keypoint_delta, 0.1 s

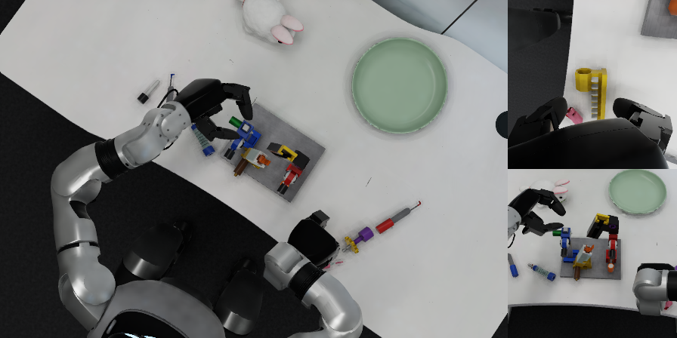R 113 1346 -50, 13 99 -10, 47 3 88, 51, tips -12 43 136, -14 103 134, -47 33 64. L -24 1185 166, 69 53 -49, 56 4 83, 28, tips 6 63 125, 8 99 131, 44 39 55. Camera 1392, 0 100 7, 100 0 0

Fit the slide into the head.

R480506510497499494505499505t500500500i500500500m500500500 L500500500503500505496500495t500501500
